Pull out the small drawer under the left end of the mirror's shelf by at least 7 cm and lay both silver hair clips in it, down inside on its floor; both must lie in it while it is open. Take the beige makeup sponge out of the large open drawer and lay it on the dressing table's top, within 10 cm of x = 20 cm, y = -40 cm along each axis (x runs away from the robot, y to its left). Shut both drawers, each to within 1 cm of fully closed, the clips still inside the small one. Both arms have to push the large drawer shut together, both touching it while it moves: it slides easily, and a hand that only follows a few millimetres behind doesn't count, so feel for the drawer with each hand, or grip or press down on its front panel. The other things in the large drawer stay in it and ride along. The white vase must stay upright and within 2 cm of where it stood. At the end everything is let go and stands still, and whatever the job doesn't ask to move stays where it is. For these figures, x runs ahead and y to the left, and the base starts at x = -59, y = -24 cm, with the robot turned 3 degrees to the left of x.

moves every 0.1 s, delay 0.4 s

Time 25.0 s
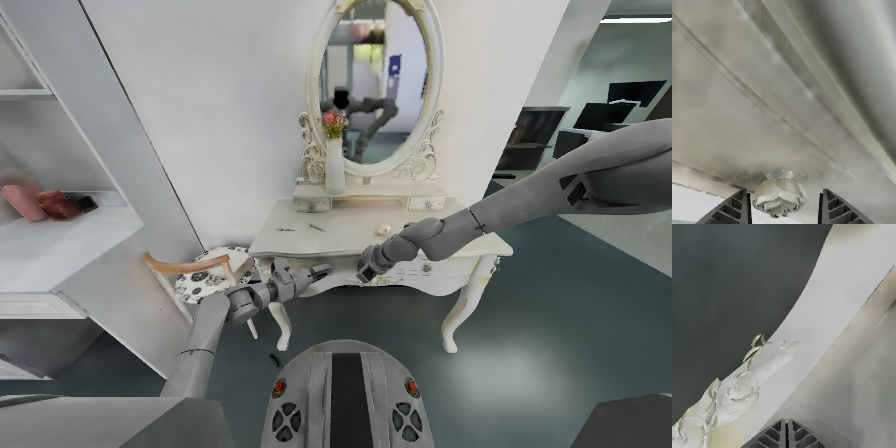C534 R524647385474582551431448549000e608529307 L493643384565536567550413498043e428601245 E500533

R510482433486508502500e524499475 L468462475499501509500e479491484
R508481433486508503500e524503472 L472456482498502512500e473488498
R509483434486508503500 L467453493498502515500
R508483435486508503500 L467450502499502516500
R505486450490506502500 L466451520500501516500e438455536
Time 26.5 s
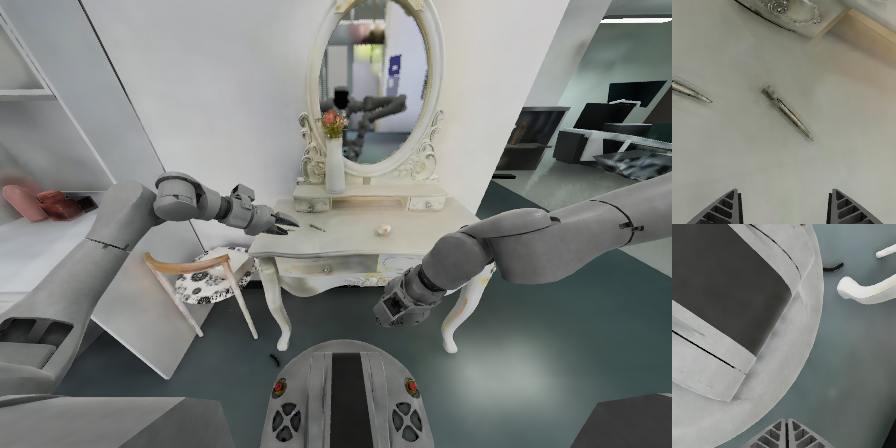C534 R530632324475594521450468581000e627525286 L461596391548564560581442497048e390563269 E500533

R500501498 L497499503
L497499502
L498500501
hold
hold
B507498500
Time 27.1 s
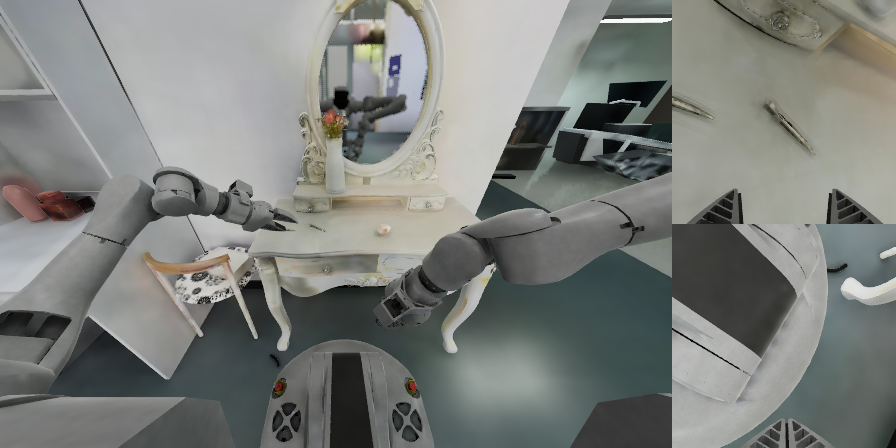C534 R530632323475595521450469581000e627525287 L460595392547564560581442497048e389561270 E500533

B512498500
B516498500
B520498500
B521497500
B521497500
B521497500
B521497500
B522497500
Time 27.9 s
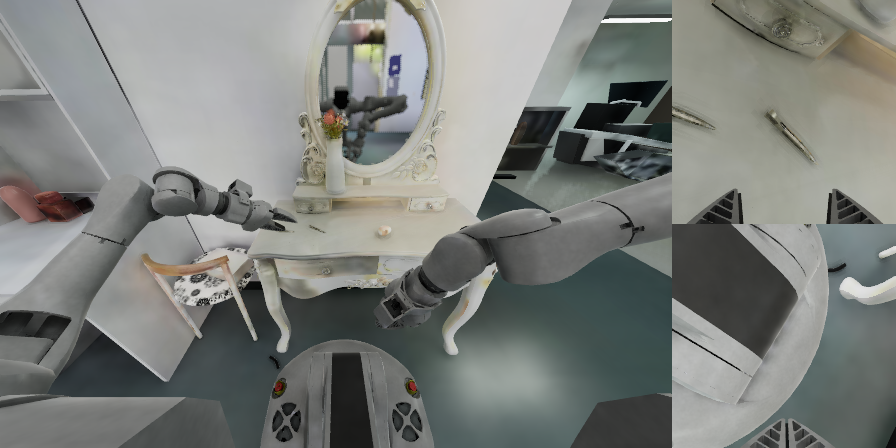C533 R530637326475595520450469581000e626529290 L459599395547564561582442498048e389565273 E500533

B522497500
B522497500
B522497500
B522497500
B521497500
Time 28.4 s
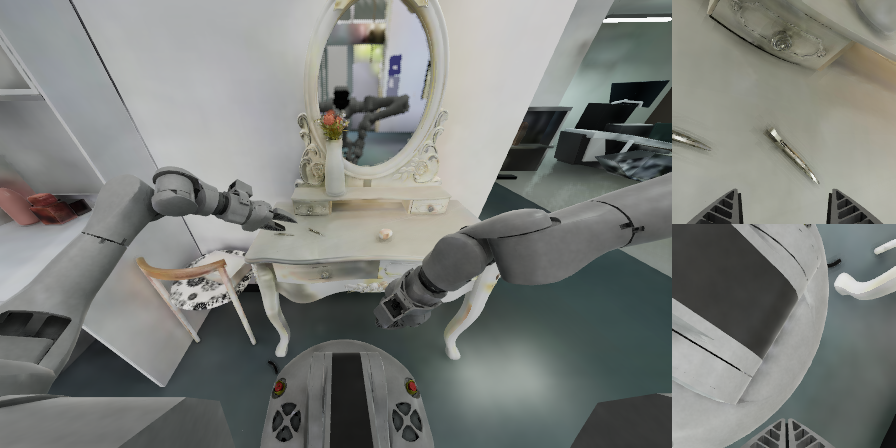C533 R530633326475595520450469581000e626525290 L459595396547564561582442498048e389561273 E500533

B521497500
B521497501
B521498500
B522498500
B522498500
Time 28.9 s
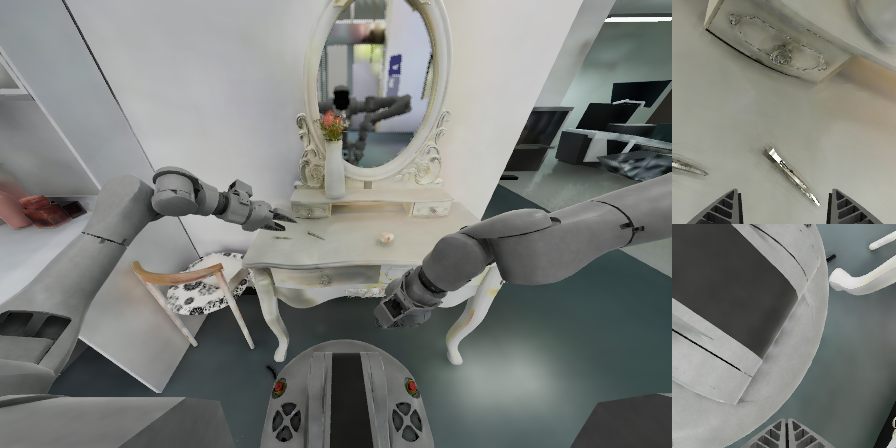C533 R531633323475595520450469581000e627525287 L460595393547564561582442498048e390562270 E500533

B522497500
B522497500
B522497500
B522497500
B521497500
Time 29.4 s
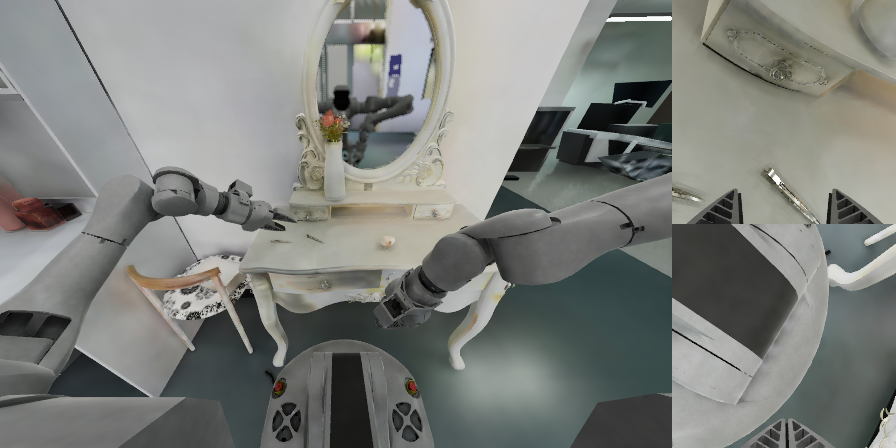C533 R528633327474595520449469580000e625525292 L457595396546564561582442499048e388561272 E500533

B521497500
B521497500
B521497500
B522497500
B522497500
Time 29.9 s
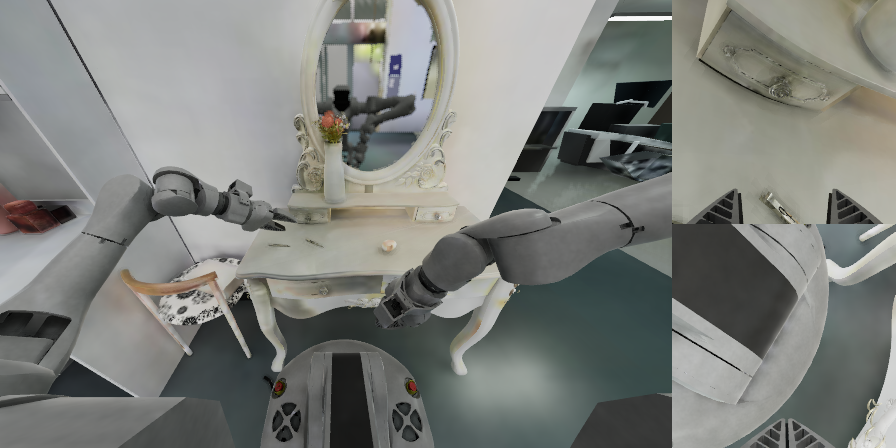C533 R530633326475595520450469581000e627525290 L460595396547564561582442498048e390561273 E500533

B522497500
B522497500
B522497500
B521497500
B521497500
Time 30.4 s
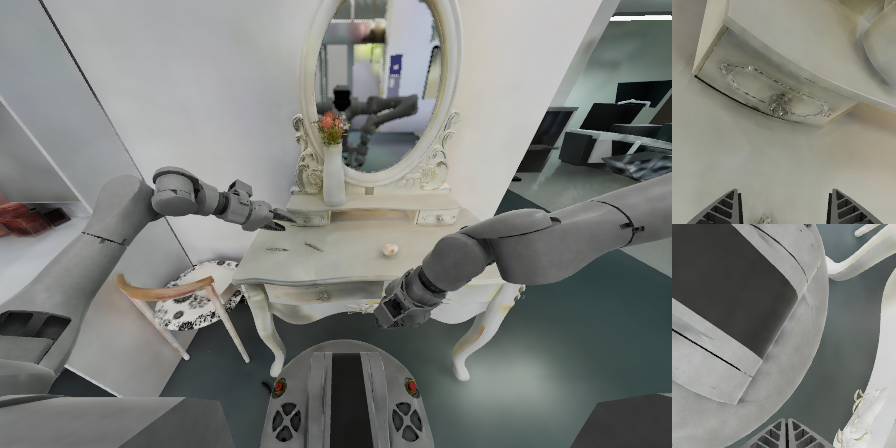C533 R529635324475595520450469581000e626527288 L458597394547564561582442498048e389563270 E500533

B521497500
B521498500
B522498500
B517498500
B512498500
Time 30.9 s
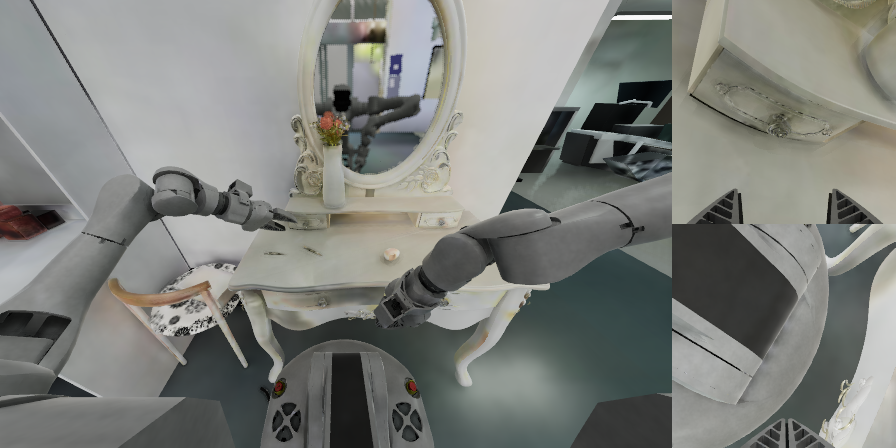C533 R532632324475595520451469581000e628524287 L462594394548564560582442497048e391560272 E500533

B507498500
hold
hold
hold
hold
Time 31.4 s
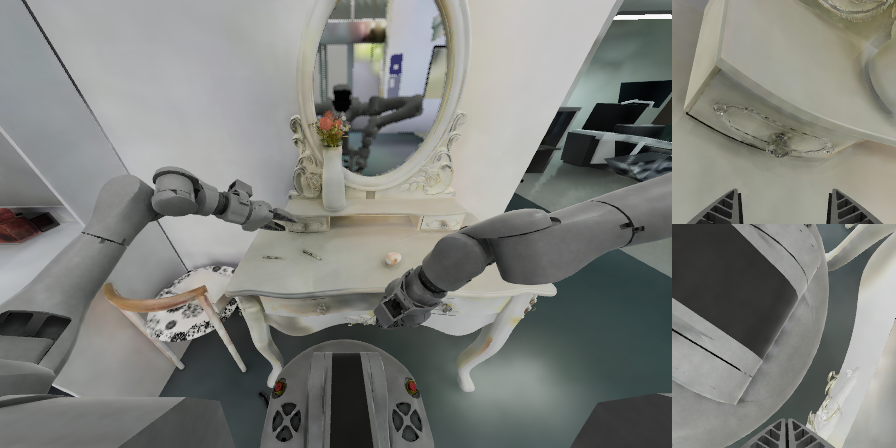C534 R531632323475595520449469580000e628524287 L460594392546564561582442499048e391561269 E500533

L506509511
L512518521
L520523530e510499524
L523526535e513498528
L513516530
L512509520
L511509514
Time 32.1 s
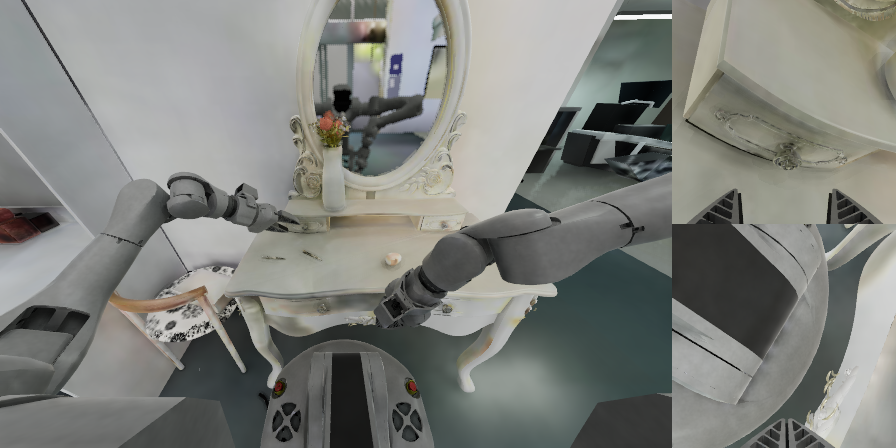C534 R531632323475595520449469580000e628524287 L461599396545565561582443500048e393563271 E500533

L511508511
L507503507
L503500503
hold
hold
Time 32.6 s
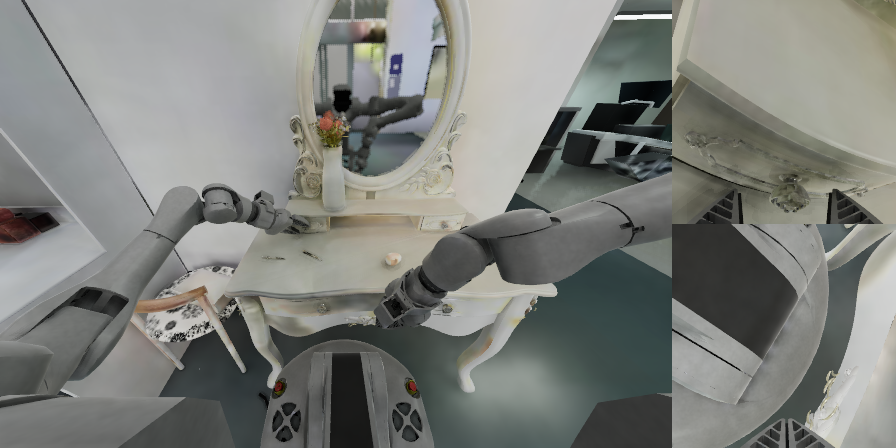C534 R531632323475595520449469580000e628524287 L469610408546564561582443499048e399563281 E500533

hold
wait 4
L501500500500500500467
L500500500500500501467
L500500500500499501485
L500499500500499500492
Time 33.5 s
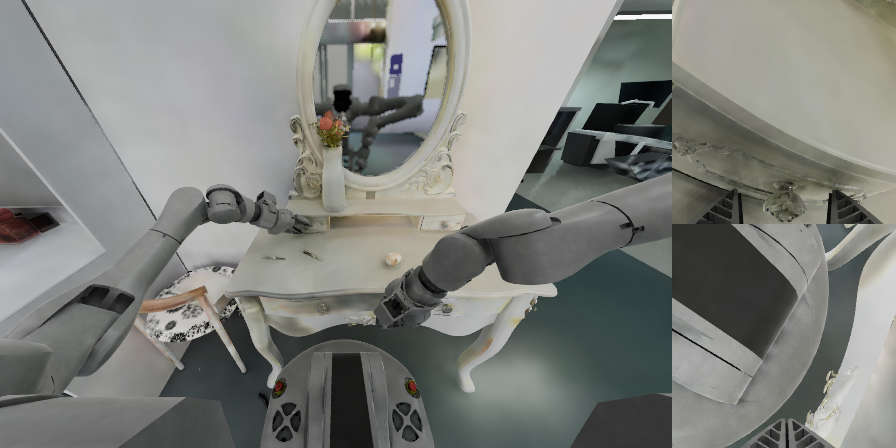C534 R531632323475595520449469580000e628524287 L470611410546564561582442499048e400563282 E500533

L500499500500500499492
L500499500500500499492
L500500489
L499500479
L499501471
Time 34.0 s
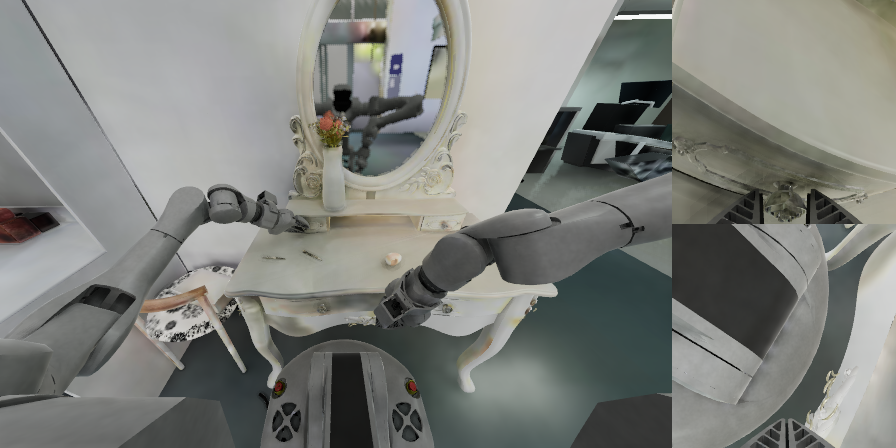C534 R531632323475595520449469580000e628524287 L470611410545564561582443499024e400564283 E500533

L499501468
L500501467
L500501467
L500501471e487493475
L500501475e487490479
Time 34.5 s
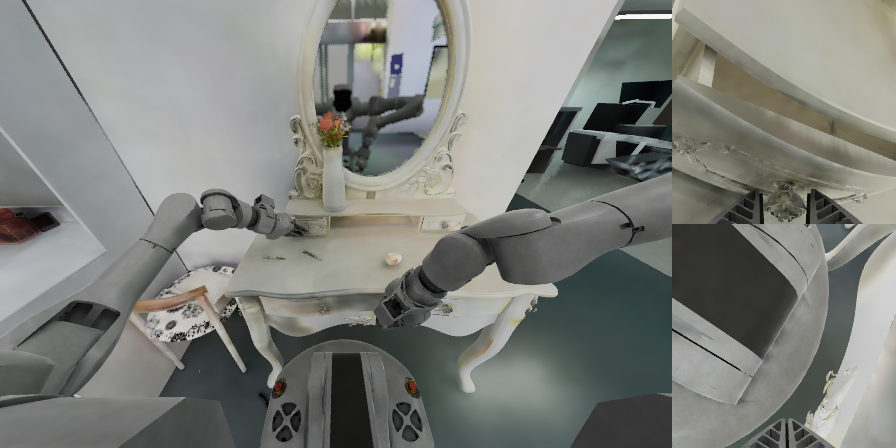C534 R531632323475595520449469580000e628524287 L470611401546564561582442499024e397565275 E500533

L500500486
L500500494
hold
hold
hold
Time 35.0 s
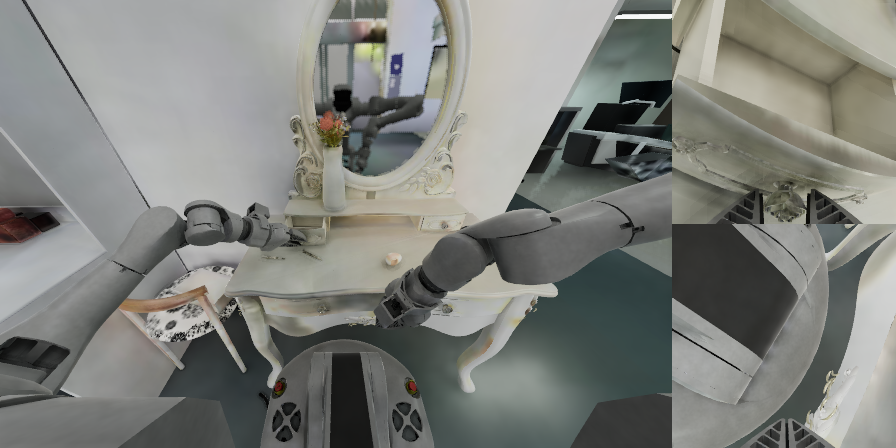C534 R531632323475595520449469580000e628524287 L470611388546564562582443499024e392565264 E500533

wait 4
L500500500500500500518
L500500500500500500518
L500500500500500501513
hold
hold
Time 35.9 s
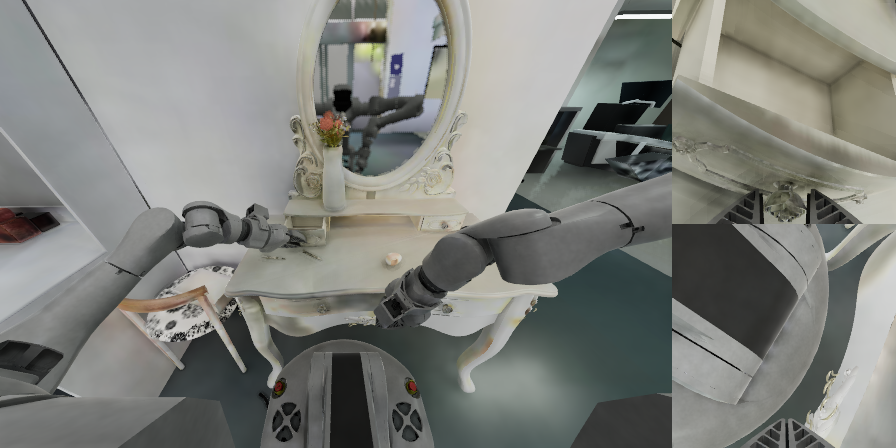C534 R531632323475595520449469580000e628524287 L470611387546564561582442499024e391564263 E500533

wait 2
L493491491
L486481482
L479485480500511506500
L477492482501522512500e485454510
L474491490502526515500e490453523
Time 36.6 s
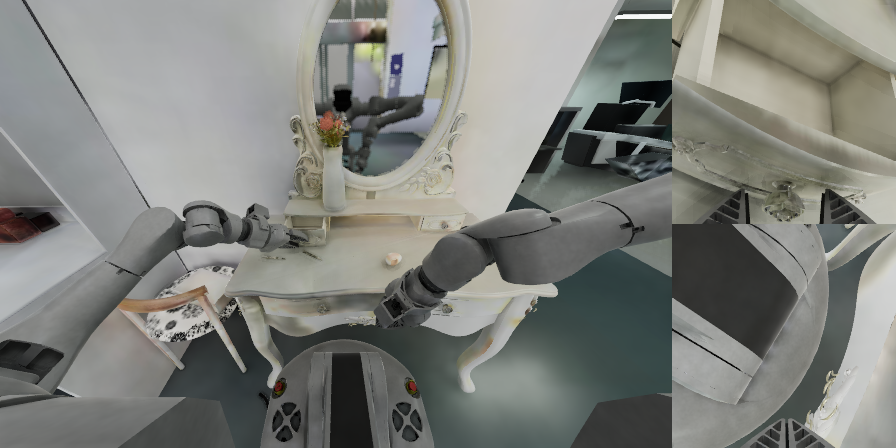C534 R531632323475595520449469580000e628524287 L470611387546564561582443499040e391564263 E500533

L474493495503526516500
L477489499503526514500
L484490497502526513500e500454527
L479489499503527514500e500443525
L474488499504530516500e503442525
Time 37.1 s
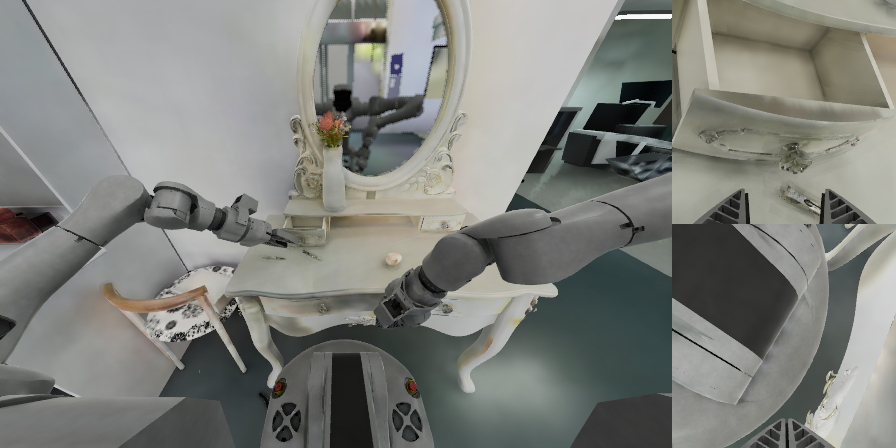C534 R531632323475595520449469580000e628524287 L463605379552569550585453477040e386549264 E500533

L471485500504534518500e506445526
L470482499505537519500e509450528
L468482498504539521500e511454527
L467481497504540521500e513460526
L469480498504539520500e514458523
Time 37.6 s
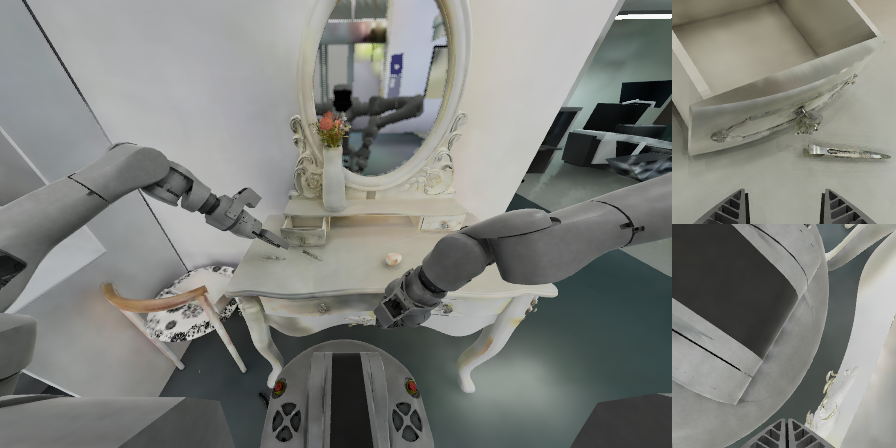C534 R531632323475595520449469580000e628524287 L455607377553580530576472442040e387533277 E500533

L476480502505534517500e515450519
L483477511507528513500
L485475513507526512500
L491478512506520509500
L495479512506515506500
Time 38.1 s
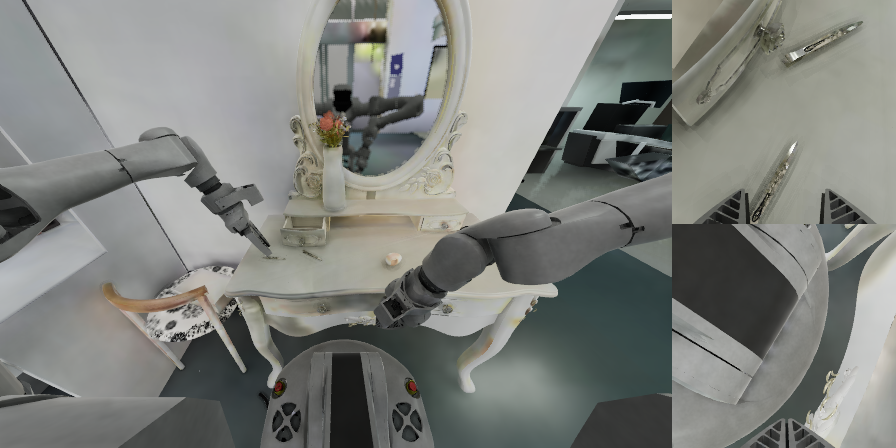C534 R531632323474595520449469580000e628524287 L442608372537593504537489408040e392516288 E500533

L497492504503508504500
L499494504501502502500
L500498502
hold
hold
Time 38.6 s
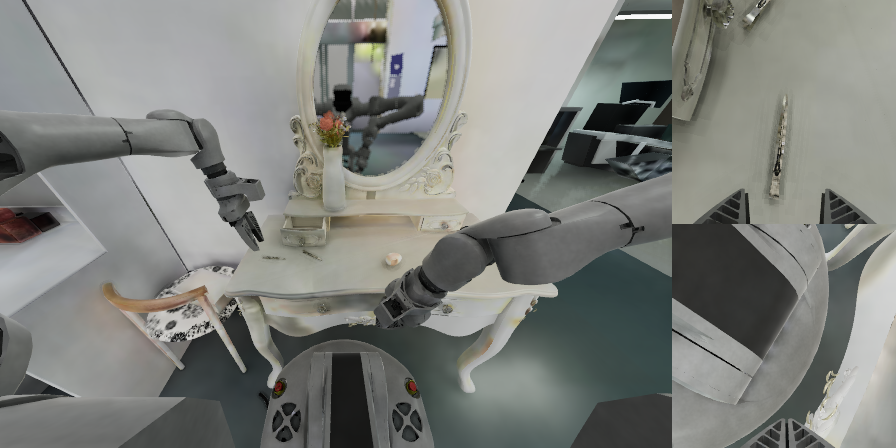C534 R531632323474595520449469580000e628524287 L436603374522597499504498400040e399500293 E500533

hold
hold
L508511500500503500485
L517523501500507500485
L520532500500508500493
L518535499500507500500
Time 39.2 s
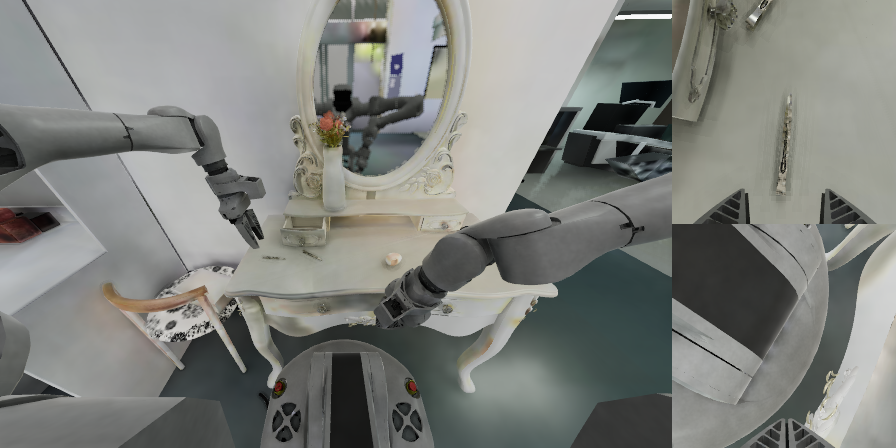C534 R531632323474595520449469580000e628524287 L436602375520598500502500400040e400498294 E500533

L510530499500504500500e510503511
L504524499e509499508
L502509504
L502507502
L501505501
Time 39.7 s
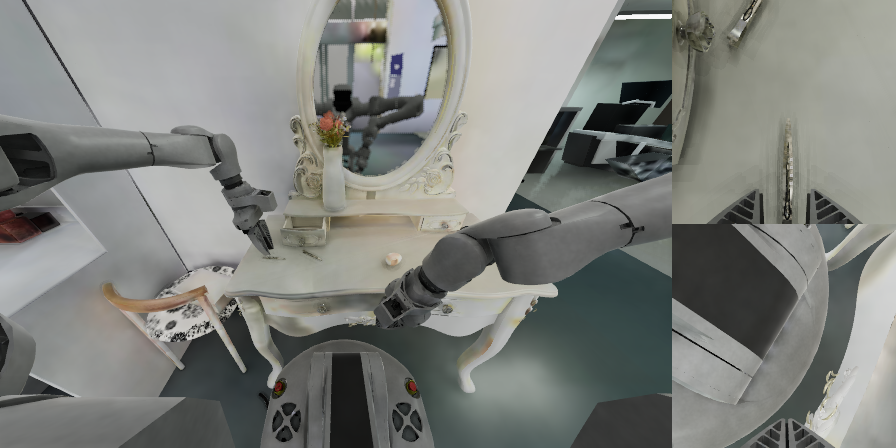C534 R531632323474595520449469580000e628524287 L443612376520598499493500400024e402502298 E500533

L501503500
L501503500
L501503500
L501503500
L501503500
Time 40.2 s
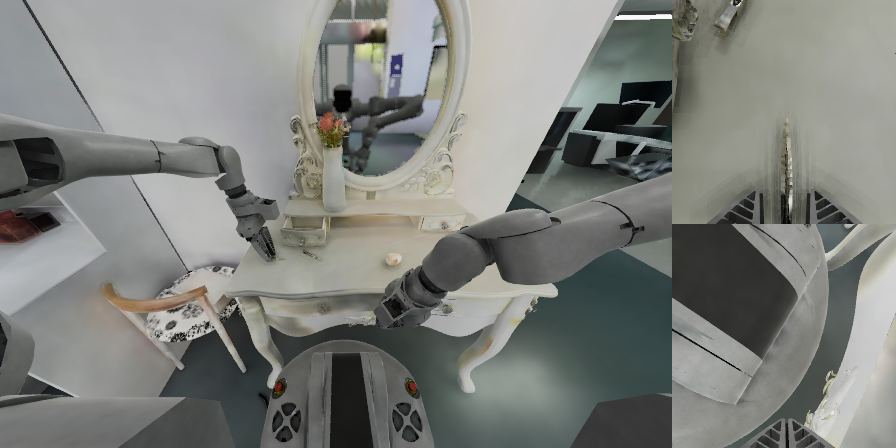C534 R531632323474595520449469580000e628524287 L443619375520598498492500400024e404502300 E500533

L501503500
L501503500
L501503499
L501503499
L500503500
L500503500
L501503499
L501502499500500500475
L500501500500500500475
L500500500499500500493
L500500500499500500494
L501488499500501500494
L501476499500501499494
L506459508501496499494e505477495
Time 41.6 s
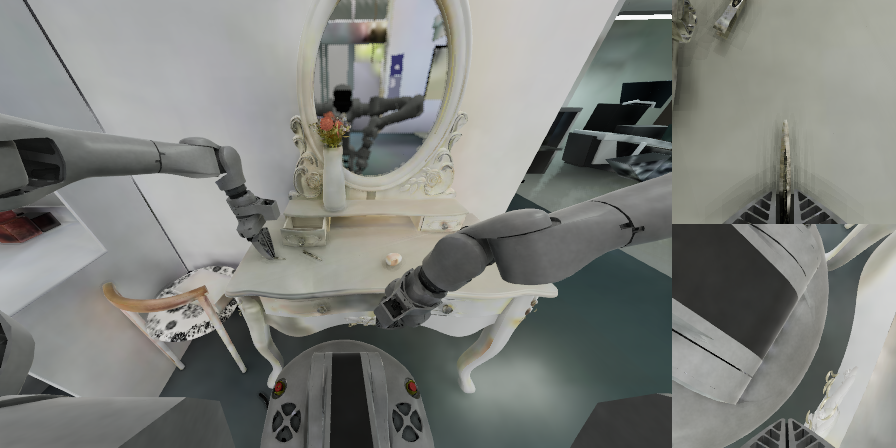C534 R531632323474595520449469580000e628524287 L443619376520598498492500400006e405502300 E500533

L513449514501492498494e510471497
L520446525502487498494
L525453529502483498494
L533468534502482498494
L538481539501482498494
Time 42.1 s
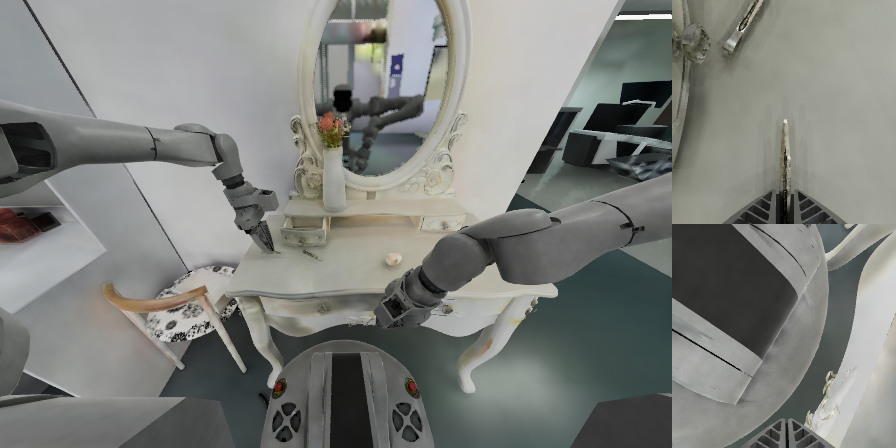C534 R531632323474595520449469580000e628524287 L445609376522598497495498400006e406497300 E500533

L539494538500484498494
L539502536500485498494
L530504526500488499494
L522504518500492499494
L511502509500496499494
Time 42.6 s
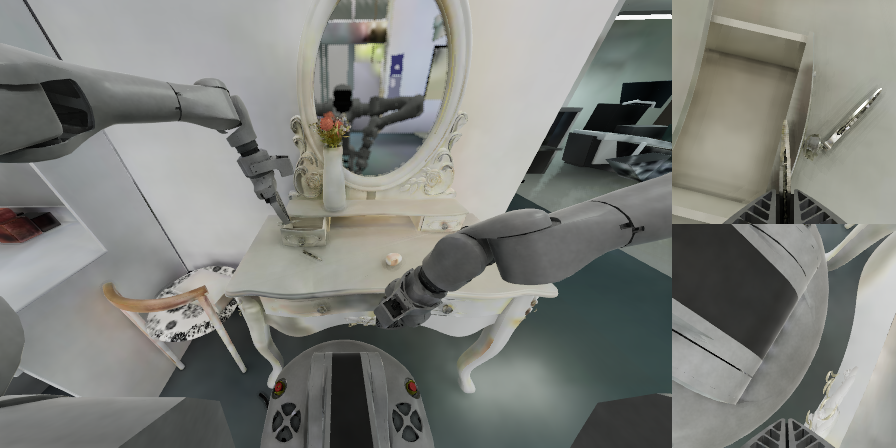C534 R531632323474595520449469580000e628524287 L461591392526596507525500403006e418490306 E500533

L504502502e509498502
Le506496500
L502495504
L502496503
L501498501
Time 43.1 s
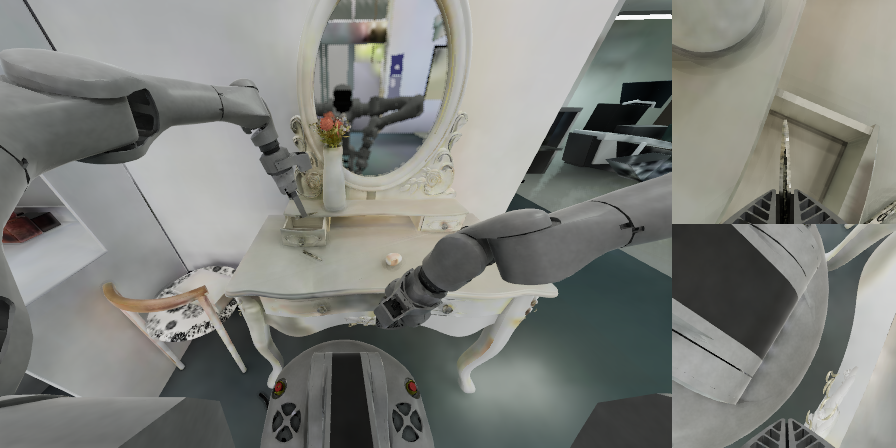C534 R531632323474595520449469580000e628524287 L472592402527596511540499408006e431492313 E500533

hold
hold
hold
hold
hold
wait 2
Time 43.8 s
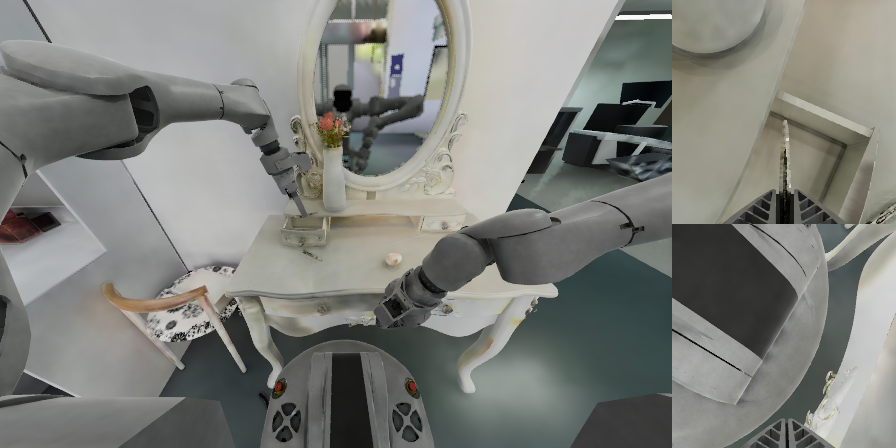C534 R531632323474595520449469580000e628524287 L472592403527596512540500408006e432492313 E500533

L500514500
L501527500
L502531498500494498494
L504528499500489498494
L500522498499485500494
L501516498498484500494
L500513498498485500494
L500512498498486500494
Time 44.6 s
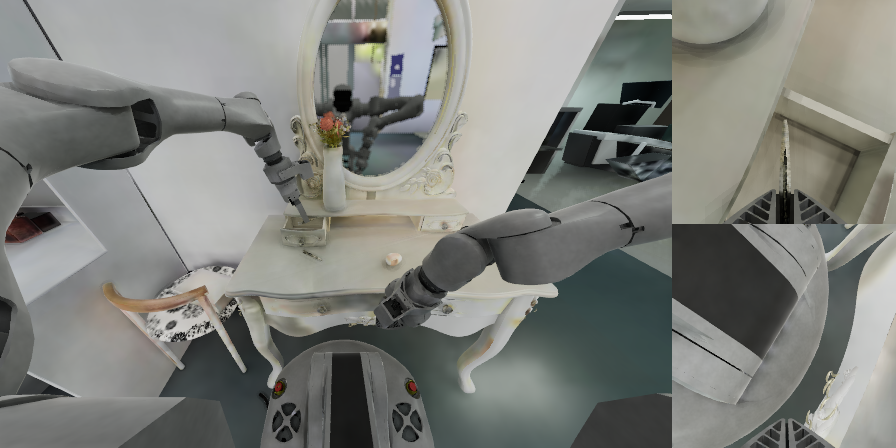C534 R531632323474595520449469580000e628524287 L473598404528595514542501409006e431494314 E500533

L501511498498487500494
L500511498499488501494
L500511497499489501494
L500512496498490500494
L499511497498490500494
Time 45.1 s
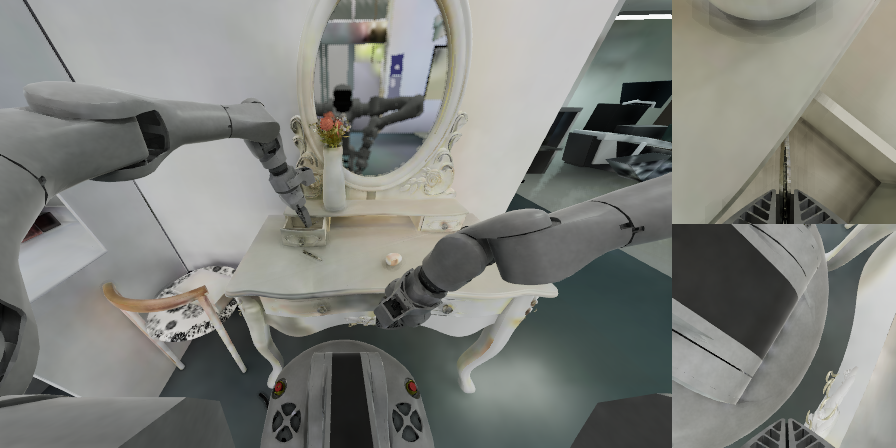C534 R531632323474595520449469580000e628524287 L474605406524595521566500424006e429499315 E500533

L499511498498490500494e507500502
L500511497498491501494e509498502
L501501506501492501494
L503504503500492500494
L500511499499492500494
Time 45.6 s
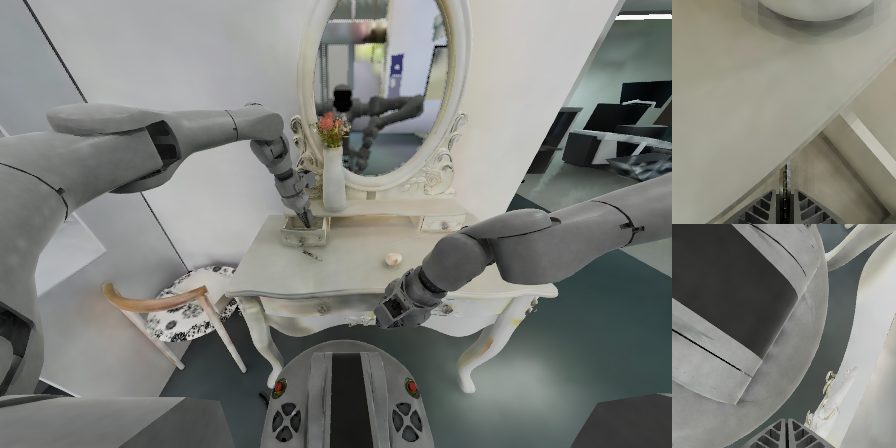C534 R531632323474595520449469580000e628524287 L475609406520595525579500438006e429503316 E500533

L500512499499492500494e507501502
L501512501499491500494e510498502
L502503508501493500494
L502505504501495500494
L500505500500497500494
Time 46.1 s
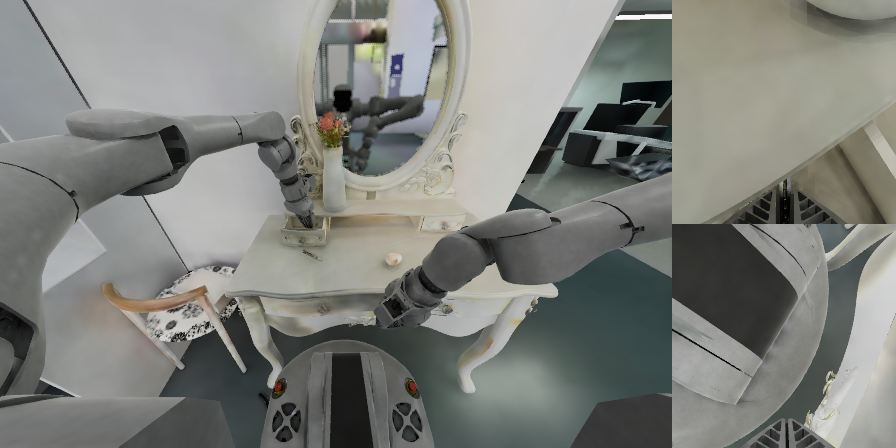C534 R531632323474595520449469580000e628524287 L476613407515595527587500451006e432505317 E500533

L500503499
hold
L502501499
L502501499
L501501498
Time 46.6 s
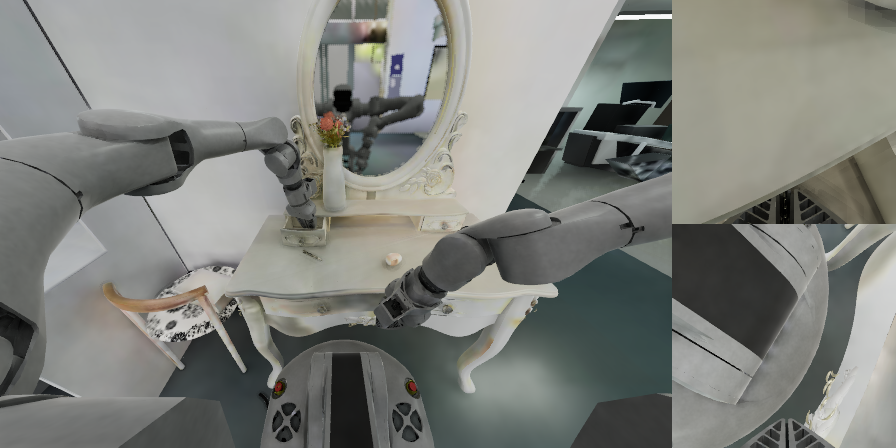C534 R531632323474595520449469580000e628524287 L476616409512595529592500460006e434505318 E500533

hold
hold
hold
hold
L500500500500500500514
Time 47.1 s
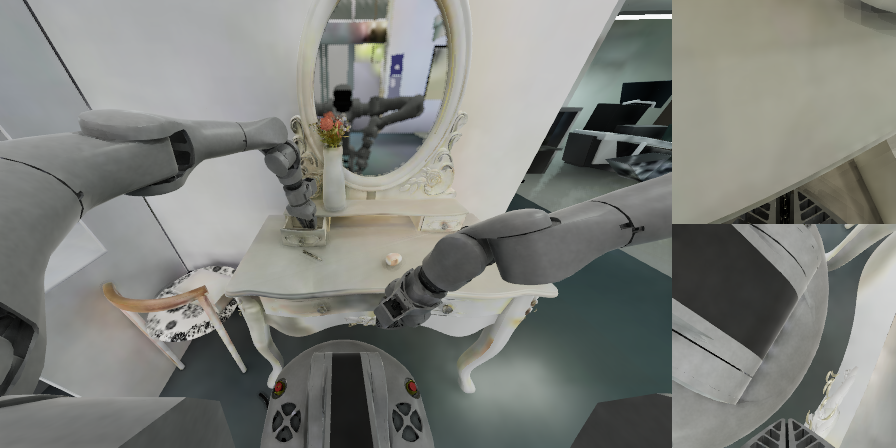C534 R531632323474595520449469580000e628524287 L476616409512595529592500460006e435505318 E500533

L500500500500500500510
L500500500500500500508
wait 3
L498486495
L496472491
L493456489
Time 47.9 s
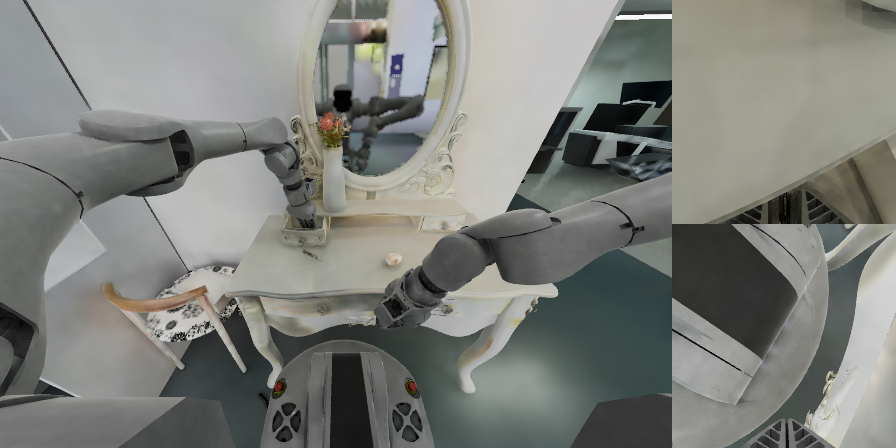C534 R531632323474595520449469580000e628524287 L476616409513595529592500460015e434504317 E500533

L492448487
L492450486501508502500
L492456484501515503500e491469484
L495473481500521503500e491476486
L496481485501526504500
L499492482500529504500
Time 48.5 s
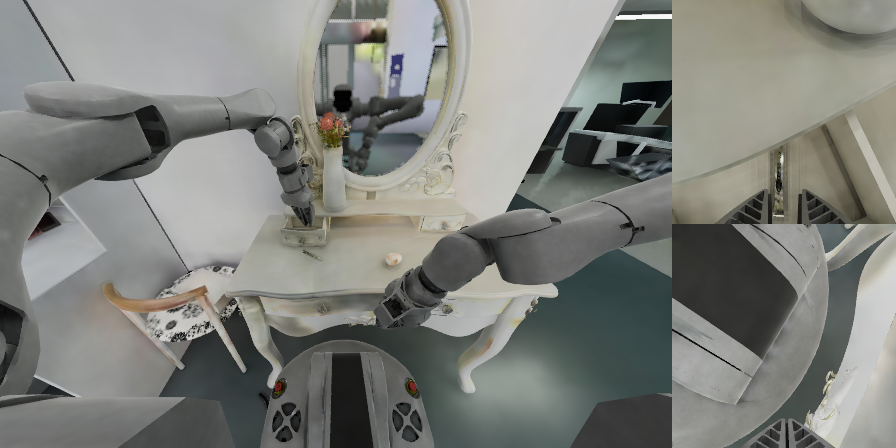C534 R531632323474595520449469580000e628524287 L475599403513595528591500458015e429497314 E500533

L500496481500532505500
L502498483501534505500e496479487
L503497484501535504500e497482488
L505496489502532503500
L503501491502530504500
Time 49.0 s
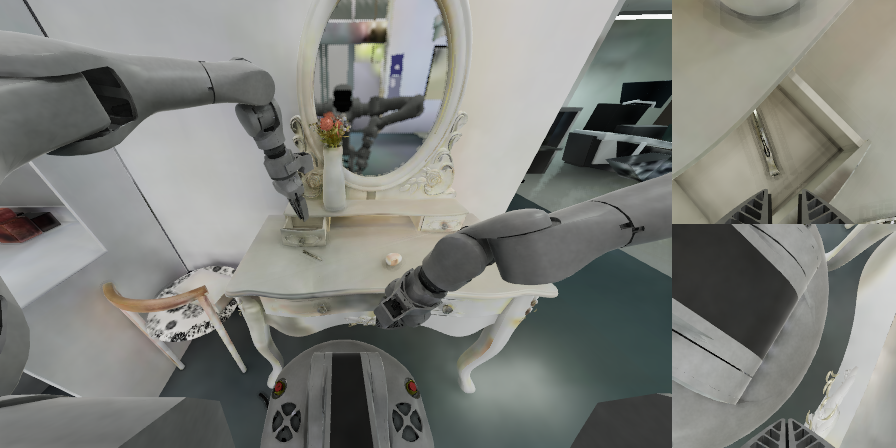C534 R531632323474595520449469580000e628524287 L472590395516596523572504431015e425489309 E500533

L502506490501530504500
L502508490501530504500
L501510489501530504500
L501510489500530504500
L500511489500529504500
